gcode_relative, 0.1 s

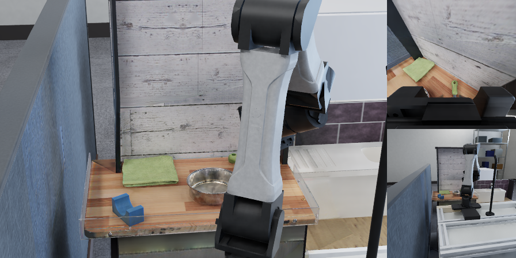R 366 -76 45, 69 52 -50, 59 -81 -3, 41. Camera -683 144 582, 91 -9 -41, -10 -99 0

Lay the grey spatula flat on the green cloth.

G91 G1 X3.0 Y1.6 Z-4.4 A0.0 B0.0 C-0.2 S41.4
